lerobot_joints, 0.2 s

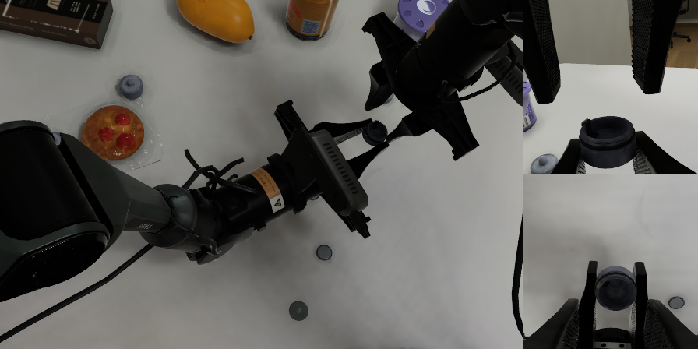R joints 11 98 -65 8 58 68, 312 -207 144, 1 14 -99, -85 -52 -8, 34. L joints -59 143 -72 1 -62 5, 309 -199 95, 52 -85 -7, -85 -52 -6, 25. Camera 3 -6 708, 39 -10 -92, -1 -99 10
{"right_j1.pos": 11.4, "right_j2.pos": 98.2, "right_j3.pos": -65.4, "right_j4.pos": 8.4, "right_j5.pos": 57.9, "right_j6.pos": 67.6, "right_grip.pos": 34, "left_j1.pos": -59.0, "left_j2.pos": 142.7, "left_j3.pos": -72.1, "left_j4.pos": 1.1, "left_j5.pos": -62.3, "left_j6.pos": 5.0, "left_grip.pos": 26}

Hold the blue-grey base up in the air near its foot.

{"right_j1.pos": 11.2, "right_j2.pos": 98.6, "right_j3.pos": -66.7, "right_j4.pos": 7.8, "right_j5.pos": 59.9, "right_j6.pos": 68.1, "right_grip.pos": 34, "left_j1.pos": -55.8, "left_j2.pos": 134.9, "left_j3.pos": -59.3, "left_j4.pos": 0.5, "left_j5.pos": -63.8, "left_j6.pos": 3.8, "left_grip.pos": 4}
